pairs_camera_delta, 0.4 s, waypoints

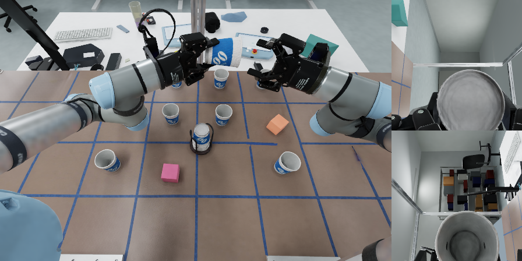R 154 -199 467, -87 -43 25, 0 50 87, 87. L 51 -215 474, 87 -43 25, 0 -49 -87, 62. Camera 734, 0 -49 -87

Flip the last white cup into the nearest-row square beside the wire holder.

R: position x=-57 y=-29 z=+16 rotation rx=+0.1 ry=+0.0 rz=+0.0 grip=+1 | L: position x=-1 y=+0 z=+3 rotation rx=-0.1 ry=-0.1 rz=+0.0 grip=-1
